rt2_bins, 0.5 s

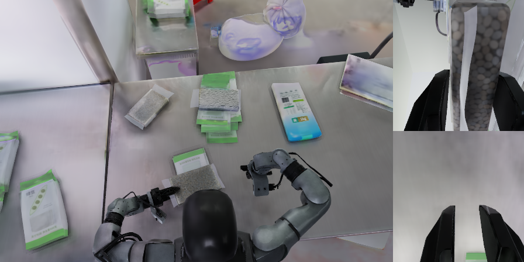R 255 -171 85, 5 3 -100, -1 100 3, 19. L 219 110 68, 30 -94 -16, -7 14 -99, 31. Camera -17 29 1001, 46 0 -89, -5 -100 -2

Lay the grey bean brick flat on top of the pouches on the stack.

0 128 128 128 128 128 128 193 130 127 121 128 128 126 255
